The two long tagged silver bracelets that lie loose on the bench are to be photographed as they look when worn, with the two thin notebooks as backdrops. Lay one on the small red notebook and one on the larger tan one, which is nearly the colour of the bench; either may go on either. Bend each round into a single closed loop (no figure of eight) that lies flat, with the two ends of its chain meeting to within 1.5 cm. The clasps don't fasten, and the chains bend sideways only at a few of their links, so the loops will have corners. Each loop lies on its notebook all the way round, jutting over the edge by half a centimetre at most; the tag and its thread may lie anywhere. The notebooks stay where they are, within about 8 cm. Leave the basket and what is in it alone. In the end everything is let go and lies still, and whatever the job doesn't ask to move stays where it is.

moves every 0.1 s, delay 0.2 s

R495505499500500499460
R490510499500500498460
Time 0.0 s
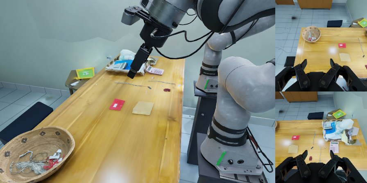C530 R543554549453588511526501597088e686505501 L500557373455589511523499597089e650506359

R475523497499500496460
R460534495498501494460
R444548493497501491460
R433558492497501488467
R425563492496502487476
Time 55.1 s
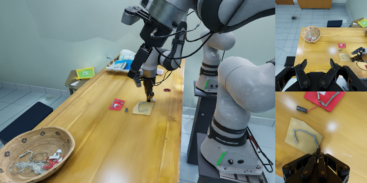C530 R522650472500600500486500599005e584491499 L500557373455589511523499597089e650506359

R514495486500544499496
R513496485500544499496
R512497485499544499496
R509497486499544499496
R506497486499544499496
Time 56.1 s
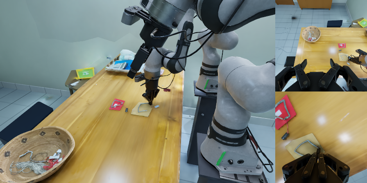C530 R523648461498600500581502559005e588491490 L500557373455589511523499597089e650506359

R498503487500544496496
R498504489500542496496
R498504490500540496496
R499504492500535496496
R501504493500530496496
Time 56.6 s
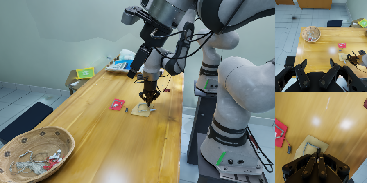C530 R519648457496600500600504508005e589492485 L500557373455589511523499597089e650506359

R503503495500523496496
R504503497500517496496
R506503498500511495496
R507502499500508495496
R507502499500506495496
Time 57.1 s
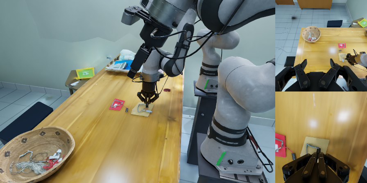C530 R518648455496600500599504486005e589493483 L500557373455589511523499597089e650506359

R508502499500504496496
R508502499500504496496
R507502499500503497496
R505501499500502498496
R502501499
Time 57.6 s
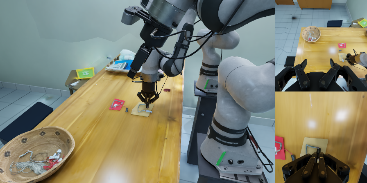C530 R519648455499600500598501483005e589494483 L500557373455589511523499597089e650506359

hold
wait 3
R499500497
R498500494
R498500494
R497500493
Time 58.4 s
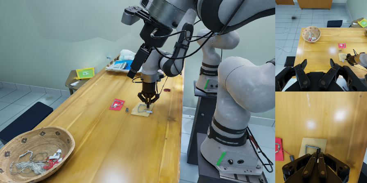C530 R519649454500600500598500482005e589494482 L500557373455589511523499597089e650506359

R497501492
R498501494
R499501496
hold
hold
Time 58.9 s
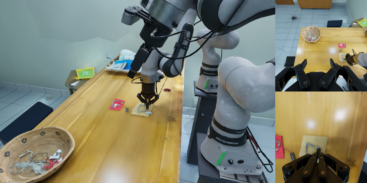C530 R518649452500600500598500482005e589494481 L500557373455589511523499597089e650506359

hold
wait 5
R499500501500500500522
R499500501500500500522
R499500501500500500520
R500500501500500500511
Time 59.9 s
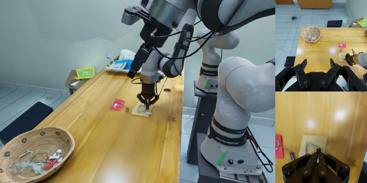C530 R519649452500600500598500482015e589495481 L500557373455589511523499597089e650506359

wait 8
R500495500
R500491500
R495473499
R490455498
R474440494
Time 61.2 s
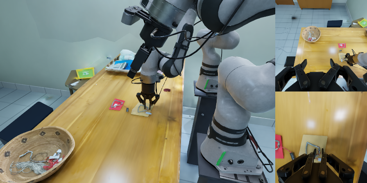C530 R518648452500600500598500482026e589494482 L500557373455589511523499597089e650506359

R462432490
R449435486
R440443484
R442458486
R446470488
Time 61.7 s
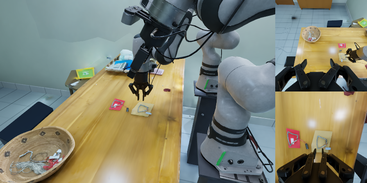C530 R502624447500600498598500482026e591491486 L500557373455589511523499597089e650506359

R458484492
R468493494503498500500
R480499497503498500500
R488501498
R493502500
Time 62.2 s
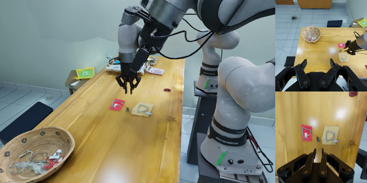C530 R490618444500600499598500480026e588493485 L500557373455589511523499597089e650506359

R495501501
R496500501
R497499501
R498499501
hold
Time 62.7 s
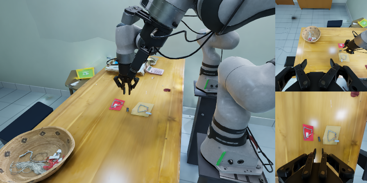C530 R489618444500600500598500481026e587494484 L500557373455589511523499597089e650506359

hold
hold
hold
hold
hold
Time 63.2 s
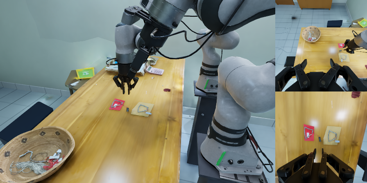C530 R488618444500600501598500482026e587495484 L500557373455589511523499597089e650506359

hold
hold
hold
hold
hold
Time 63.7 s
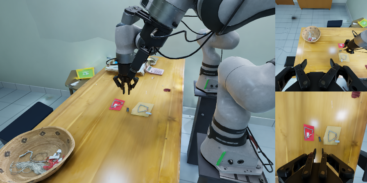C530 R488618444500600501598500482026e587495484 L500557373455589511523499597089e650506359

hold
hold
hold
hold
hold
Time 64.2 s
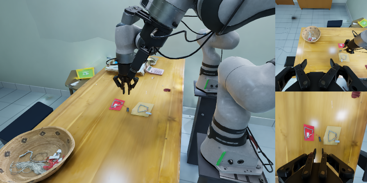C530 R488618444500600501598500482026e587495484 L500557373455589511523499597089e650506359

hold
hold
hold
hold
hold
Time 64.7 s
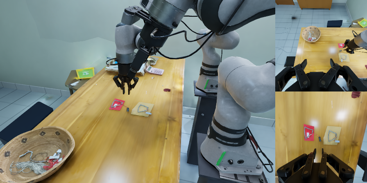C530 R488618444500600501598500482026e587495484 L500557373455589511523499597089e650506359

done
